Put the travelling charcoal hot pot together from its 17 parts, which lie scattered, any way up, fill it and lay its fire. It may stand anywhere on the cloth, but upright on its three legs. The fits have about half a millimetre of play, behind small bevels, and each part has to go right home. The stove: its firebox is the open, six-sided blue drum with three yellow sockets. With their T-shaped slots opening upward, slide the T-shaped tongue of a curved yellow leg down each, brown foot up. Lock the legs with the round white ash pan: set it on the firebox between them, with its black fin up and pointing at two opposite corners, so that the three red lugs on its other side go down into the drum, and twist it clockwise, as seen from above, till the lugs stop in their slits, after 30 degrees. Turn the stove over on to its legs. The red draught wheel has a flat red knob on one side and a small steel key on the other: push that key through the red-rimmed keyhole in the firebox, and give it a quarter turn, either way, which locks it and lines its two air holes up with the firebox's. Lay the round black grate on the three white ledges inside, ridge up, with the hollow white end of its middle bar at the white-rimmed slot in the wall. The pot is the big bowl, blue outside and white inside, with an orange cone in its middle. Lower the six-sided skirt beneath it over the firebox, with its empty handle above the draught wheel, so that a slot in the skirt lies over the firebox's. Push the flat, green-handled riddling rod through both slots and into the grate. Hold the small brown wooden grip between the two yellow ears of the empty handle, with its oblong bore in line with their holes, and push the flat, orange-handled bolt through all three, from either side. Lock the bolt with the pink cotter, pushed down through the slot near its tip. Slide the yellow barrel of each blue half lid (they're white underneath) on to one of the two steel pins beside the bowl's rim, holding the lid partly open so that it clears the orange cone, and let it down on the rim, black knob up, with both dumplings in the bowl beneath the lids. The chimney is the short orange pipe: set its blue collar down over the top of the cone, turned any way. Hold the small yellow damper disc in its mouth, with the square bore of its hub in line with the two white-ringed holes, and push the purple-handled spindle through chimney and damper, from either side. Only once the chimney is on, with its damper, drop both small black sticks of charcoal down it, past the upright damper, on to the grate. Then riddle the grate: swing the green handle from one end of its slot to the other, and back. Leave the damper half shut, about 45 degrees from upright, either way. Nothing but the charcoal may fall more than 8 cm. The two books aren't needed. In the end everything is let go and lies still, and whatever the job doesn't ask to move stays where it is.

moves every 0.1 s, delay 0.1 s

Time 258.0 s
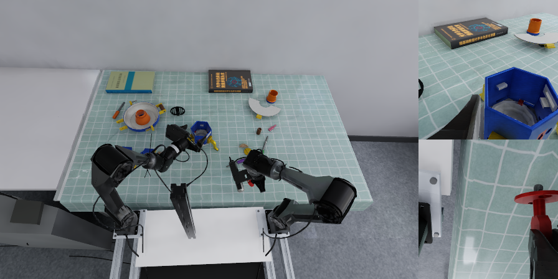C559 R551718335525596516472492596010 L487707387555526579582500443099

R499502508501477493491
R499502508501477492491
R498502508500477492491
R498502508500477492491
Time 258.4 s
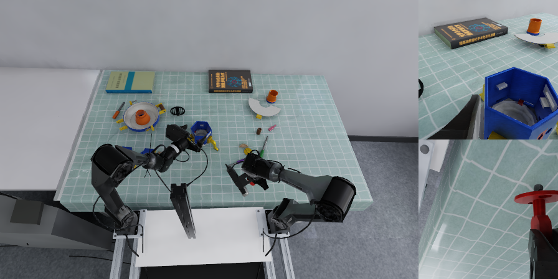C559 R551718338527593524447493585010 L487707387555526579582500443099

R497502508500477491491
R497502508501477491491
R497501508501477491491
R496501508500478491491
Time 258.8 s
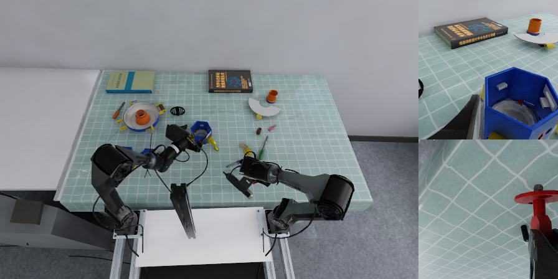C559 R550717340527591532427498568010 L487707387555526579582500443099

R496504508500481492491
R497508507500483493491
R499513506500489495491
R500516505500494497491
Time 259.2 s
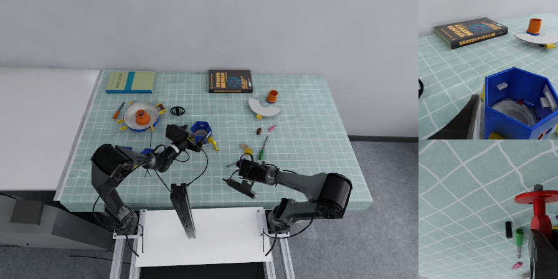C559 R549719342526589538414504551010 L487707387555526579582500443099

R500515504500497498491
R501513503
R501512503
R501511502
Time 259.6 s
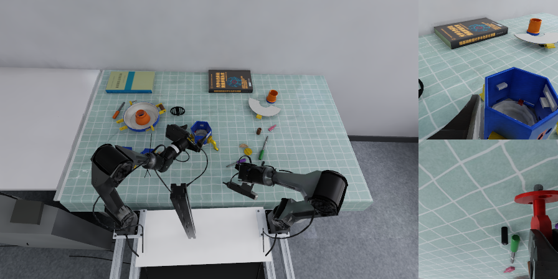C559 R549723343526588539411506546010 L487707387555526579582500443099

R501511502
R502508502
R502508502
R502508502
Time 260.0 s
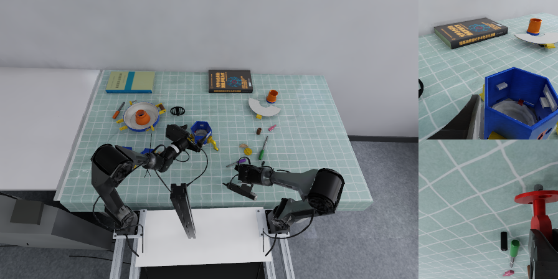C559 R549725343525588539411505545010 L487707387555526579582500443099

R502507502
R502505501
R502503501
R502503501
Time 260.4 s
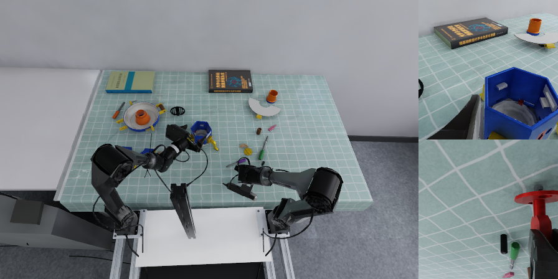C559 R549726343525588540411505545010 L487707387555526579582500443099

R502503501
R502503501
R502503501
R502502500
R502502500
hold
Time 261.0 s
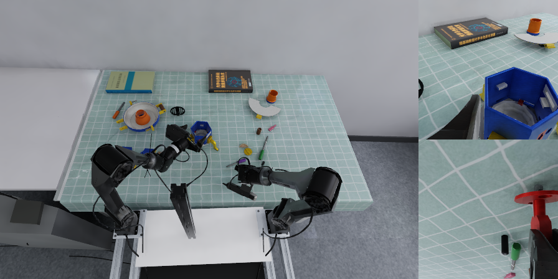C559 R549727344526588539411506546010 L487707387555526579582500443099

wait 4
R500501500
R499502500
R499504499
R499505499
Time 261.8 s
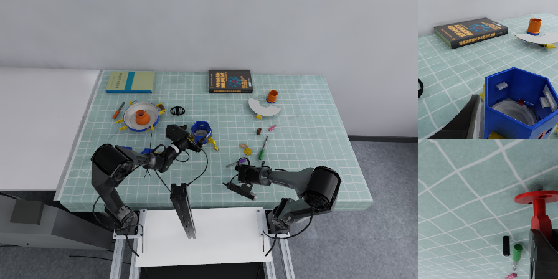C559 R549728344527588539412506547010 L487707387555526579582500443099

R499505499
R499503500
R499502500
hold
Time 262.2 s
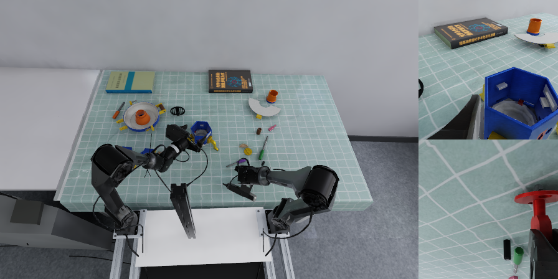C559 R549729343527588539412506547010 L487707387555526579582500443099

hold
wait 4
R500500500501499500514
R500500500501499500512
R499500500500500500509
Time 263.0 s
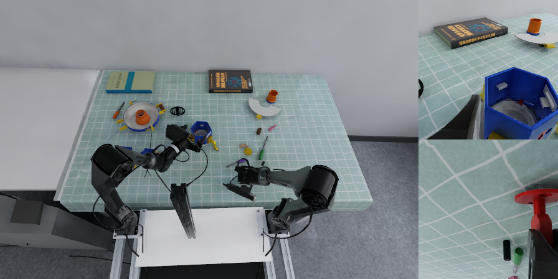C559 R550729343527588539412506547016 L487707387555526579582500443099

hold
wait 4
R498496499
R497493497
R496487494
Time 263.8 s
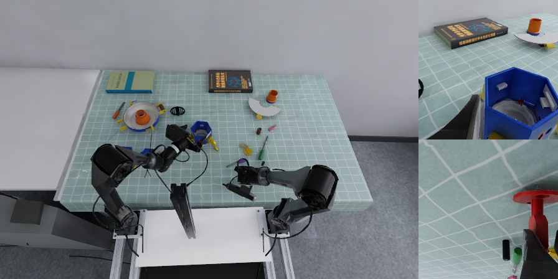C559 R549729344526588539412506547021 L487707387555526579582500443099

R496481491
R498481491
R500484492
R501490495
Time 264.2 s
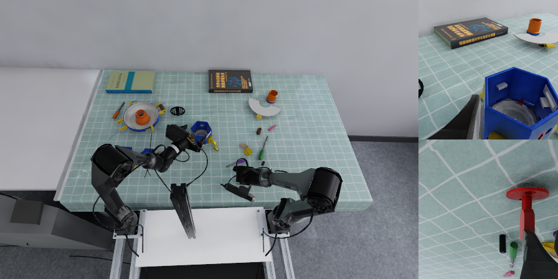C559 R547725341526588539412505547021 L487707387555526579582500443099

R502494497
R502496499
R502497499
R502497499
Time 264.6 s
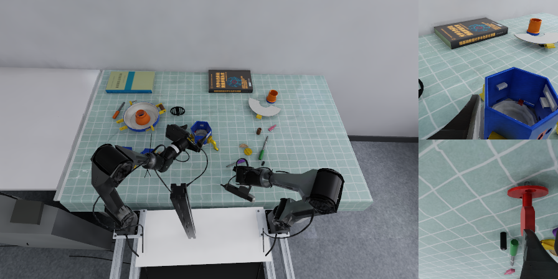C559 R547723341527588539412506547021 L487707387555526579582500443099

R502497499
R502497499
R502497499
R501498499
R501498500
hold
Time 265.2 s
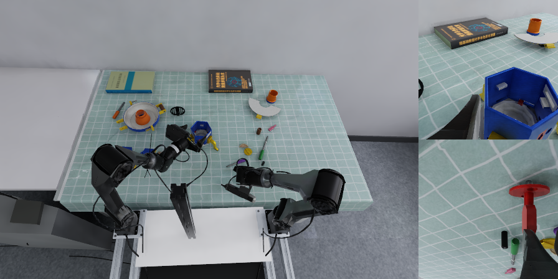C559 R547723341527588539412506547021 L487707387555526579582500443099

hold
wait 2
R500498501501502501500
R500496502501504502500
R501492504502510505500
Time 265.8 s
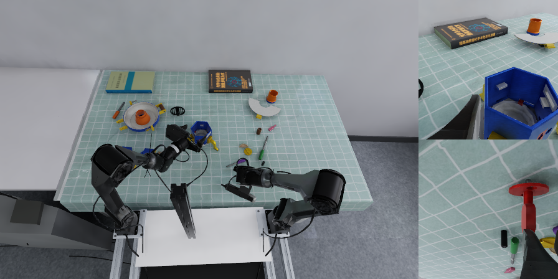C559 R547722341527588539412505547021 L487707387555526579582500443099

R501488506502515507500
R502484507503519510500
R502482508503521511500
R503481508503523511500 L504499497501501502460
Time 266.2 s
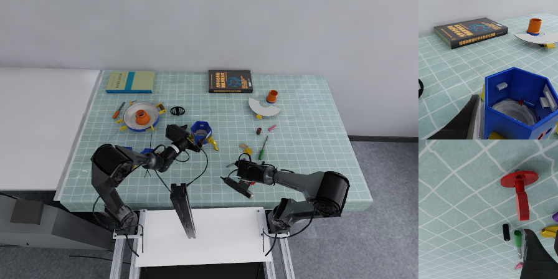C559 R547718343525589538420497559021 L487707387555526579582500443099

R503481508503523511500 L507497494502503503460
R504480507503523511500 L514494488503508507460
R504479507503523512500 L521491483505512509463
R505478506503523512500 L526489477507515512476
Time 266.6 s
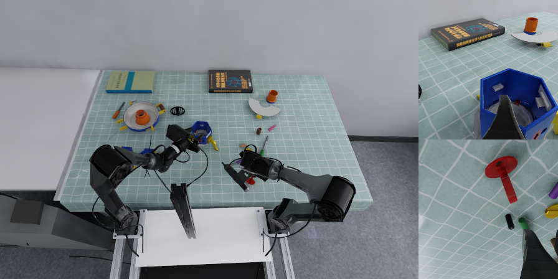C559 R548711346523591535437486577021 L488706385557527577580504440045

R505478506504523512500 L529486473509517514491
R505479506504522512500 L528484472510518515500
R505480506503522513500 L526484472511518515500
R505483506503522513500 L524485472511517515500
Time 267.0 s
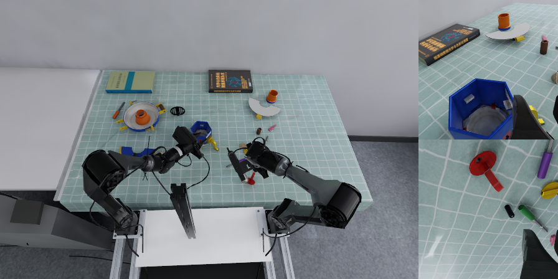C559 R550704348519592534460476588021 L496702376566530568566520427029

R505487506504522513500 L522485472512517514500
R506491507504523512500 L520485472513516514500
R506494508504523512500 L518485472513516514500
R505494510505523513500 L517487473514516514500
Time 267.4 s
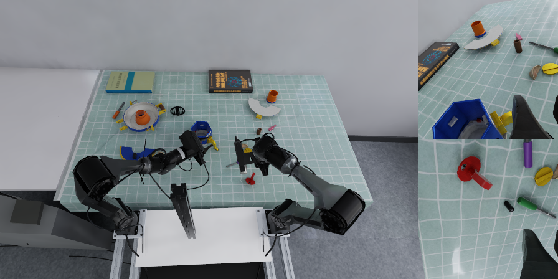C559 R552700349515593533486469594021 L502698367573533559547539420029

R505494510505522513500 L516488474514516514500
R504494511506522514500 L518493478513515515500
R503493513507522514500 L520497481513515516500
R503492514507522514500 L523503486512514517500
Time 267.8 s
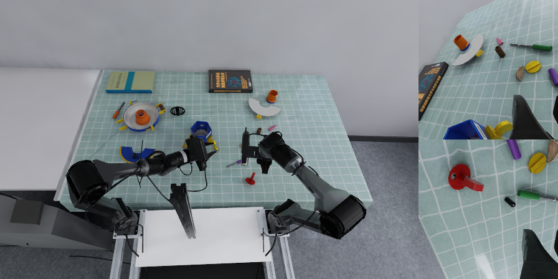C559 R555698351513594532513466593021 L507696359577538551525556421029

R504492514507522514500 L524507488511514517500
R502494511506515510500 L518508493507510512500
R501494511506514509500 L516512493506509512500
R502494510505513509500 L516512494506508511500
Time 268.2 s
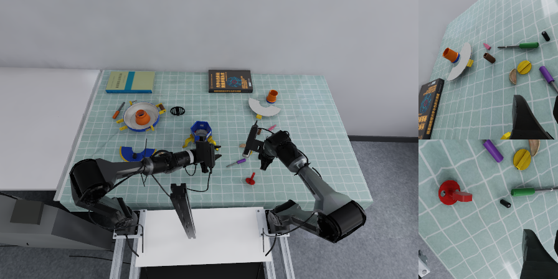C559 R557697353509593534536465587021 L513696356578544545505567426029

R502493510505514509500 L516512494506508511500
R501494509505510507500 L512509495505506508500
R500494509505509506500 L511508496504505507500
R501495509505508506500 L511508496504505507500
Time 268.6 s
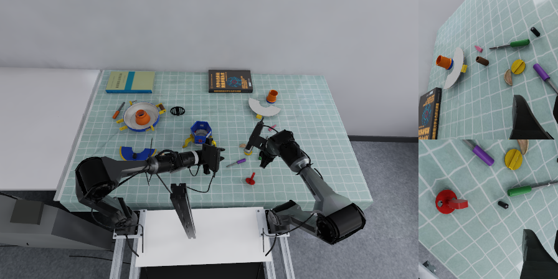C559 R558696354508593535548465581021 L516699354576549542492572431029

R501495509505509506500 L511508497503505507500
R501494509505509506500 L511508496503505507500
R501494509505509506500 L510508496503505507500
R501494509505507506500 L509507496503505506500
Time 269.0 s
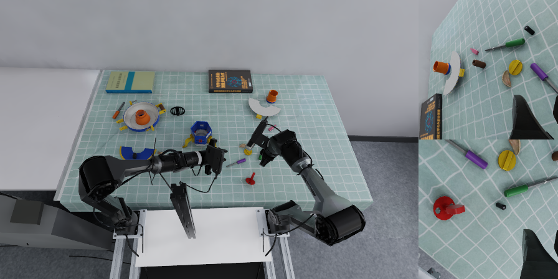C559 R559695355507593537556466576021 L519701353575552540484574435029

R500495508504505505500 L507506497501503504500
R498496507504503503500 L505505498
R498497507504502502500 L504504498
R498497506504501502500 L504503499
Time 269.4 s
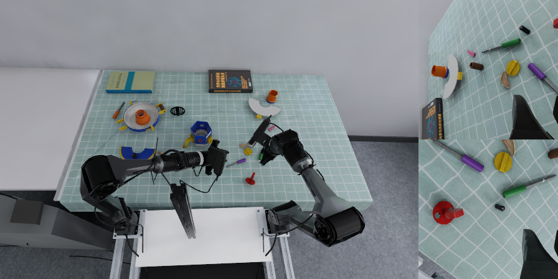C559 R560694356506593537560467572021 L520701353574554539479575437029

R498497506503501502500 L504503499
R498497506503501501500 L504503499
R498498506503501501500 L504503499
R498498506503501501500 L504503499
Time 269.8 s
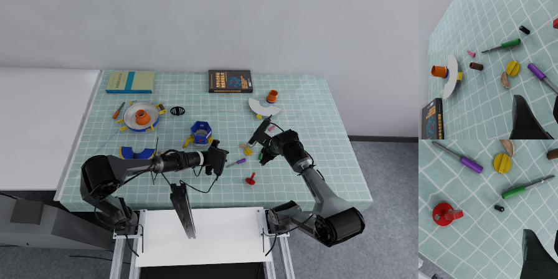C559 R560694356506592538561467572021 L520702353574554539479575437029

R498498506503501501500 L503503499
R498498506503501501500 L502502499
R498498506503501501500
R499498505
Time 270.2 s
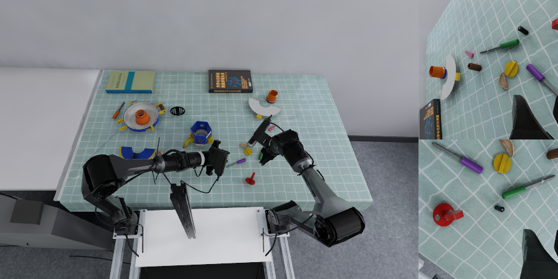C559 R560694356506592538561467572021 L520702353574555539479574436029

R499498506
R499498506
R499498506
R502495508504507505500 L506504497504504505500
R506492511506514509500 L512508494508509511500
R509490512507519511500 L516512493511512515500
R509488513508521513500 L516513492512513516500
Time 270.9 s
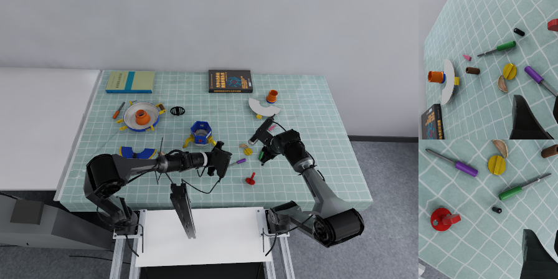C559 R561693357505592540568468566021 L523704351573558537471575441029

R510488512508522513500 L515514493513514517500
R511487512508522513500 L514513493514514516500
R511487512508521513500 L513512493514513516500
R512486512509521513500 L513511493513513516500
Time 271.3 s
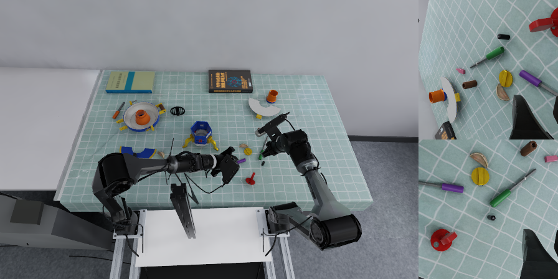C559 R565690360504589545585473545021 L529708349567565535449575458029

R512486511509521513500 L513510494514513516500
R513485511509522513500 L512511495514513516500
R514485511509522513500 L511511494514512516500
R515485511509521513500 L511510495515513516500
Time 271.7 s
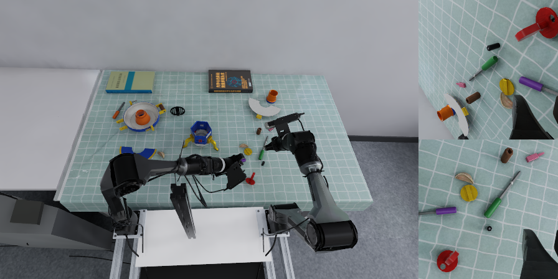C559 R570687362504586550596483522021 L534712346561571535432570478029

R515485510510520512500 L511509495515513516500
R514485509509518512500 L510508496515513516500
R511488507508514509500 L509507496515513516500
R508490506506511507500 L509507496515513516500
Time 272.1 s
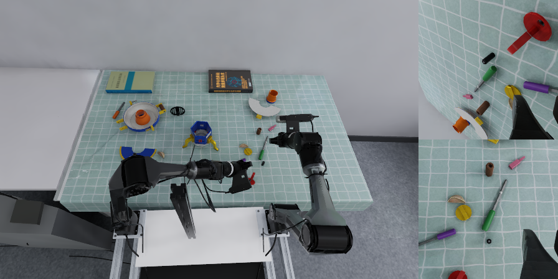C559 R575684364505583555600494500021 L538715344554575538419559499029

R504493505505506504500 L509506496516512516500
R502495504504504502500 L509506497516512516500
R501495504503502501500 L508505497516512516500
R501496504503501501500 L508503497516512516500
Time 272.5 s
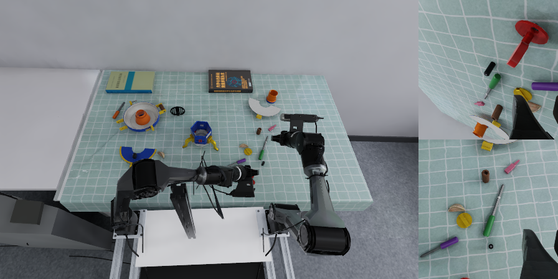C559 R576682364506582557600498493021 L542717342547577543412543519029

R500497504 L507502497515511516500
R501497504 L505501498514510514500
R501497504 L503501499512508512500
R501497503 L503500499512507511500
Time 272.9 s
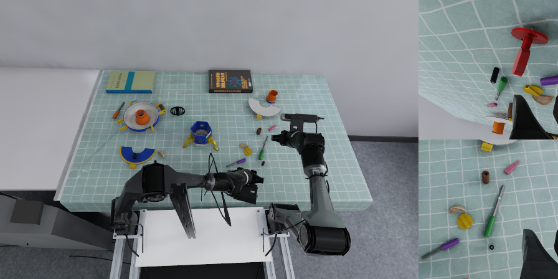C559 R576682365506581558600498492021 L545718340541577549410525536029

R500497503 L504499499512507511500
R500497503 L502499499510506509500
R500497503 L501498500508504508500
R501497503 L500498501507503507500
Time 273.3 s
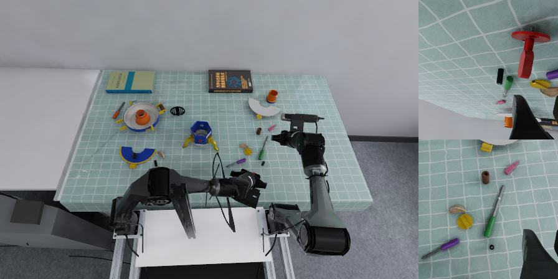C559 R576682365506581558600499492021 L547718339538575554411513544029

R501497503 L499498502505502505500
R500498503 L498499502504502503500
R500498503 L498499503503501502500
R500498503 L498499503
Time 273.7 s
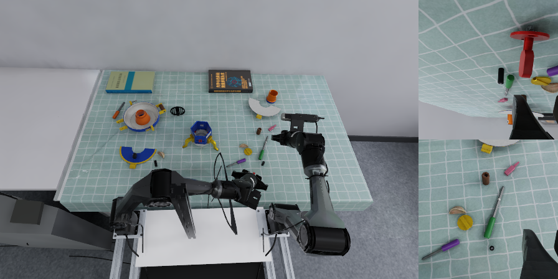C559 R576682365506581558600499492021 L548718339537575556412508547029

R501498502 L498500503
R501498502 L497500502
R500498502 L497499502
R500498503 L498499502
R500498502 L497499503
R500498502 L497499503
R500498503 L497499503
R501499503 L497499503
R501498502 L497499503
R500498502 L498499502
R500499502 L498499502
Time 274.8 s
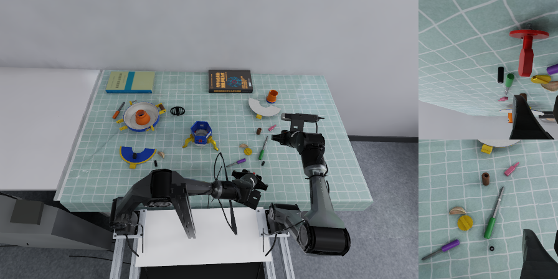C559 R576682365506581558600499492021 L548718339536574557412507547029

R500499502
R500498502
R501499502
R500499502 L499502501
R500499502 L500504502
R500499502 L501511502
R501499502 L502518502
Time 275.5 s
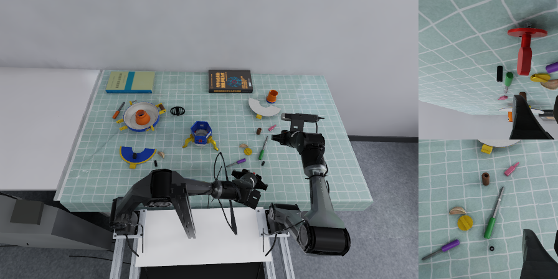C559 R576682365506581558600499492021 L547718339536574557412506547029

R500499502 L504523503500501501500
R500499502 L505526504
R500499502 L504518503
R501499502 L505515505
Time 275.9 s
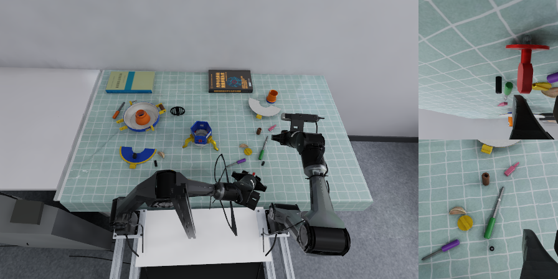C559 R576682365506581558600499492021 L548724340534574558412503548029

R500498502 L506514507
R500499502 L506512506
R500499502 L507509506
R500499502 L507506506
